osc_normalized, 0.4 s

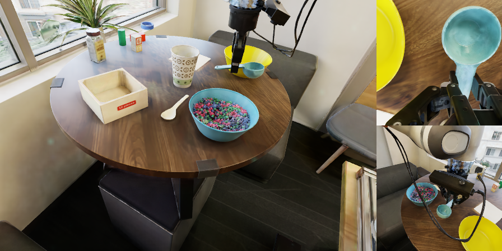R 590 -89 89, -7 -2 -100, -36 93 1, 23. Camera 420 514 387, 33 -66 -67, -85 -52 10

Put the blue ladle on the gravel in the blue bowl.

[0.005, 0.002, 0.000, 0.000, 0.000, 0.000, 0.99]
